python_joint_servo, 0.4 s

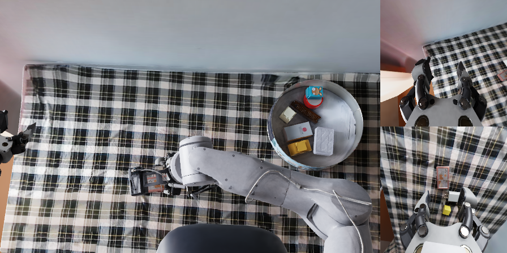R joints -21 -79 3 -88 -31 -24 67, 316 107 82, -7 34 -94, 98 21 1, 69. L joints 121 -39 -125 -109 31 -21 -31, 409 467 217, 82 -21 -53, -26 -97 -1, 60. Camera 187 30 1256, 23 2 -97, 8 -100 0
right.servo_j([-0.371, -1.374, 0.051, -1.538, -0.546, -0.423, 1.175])
right.gripper.move(0.069)
left.servo_j([2.107, -0.688, -2.188, -1.902, 0.534, -0.369, -0.541])
left.gripper.move(0.060)

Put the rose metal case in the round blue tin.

right.servo_j([-0.443, -1.466, -0.015, -1.377, -0.654, -0.437, 1.070])
